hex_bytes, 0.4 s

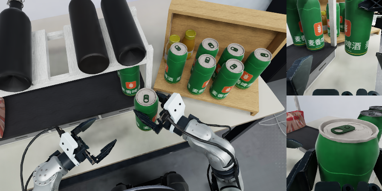R 4 477 253, -80 8 60, 60 1 80, 66. L -114 534 191, 71 5 70, 70 -2 -71, 86. Camera 681, 0 87 50, 100 0 0

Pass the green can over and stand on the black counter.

8136FF9168B08037F66437F98007F9800800800000
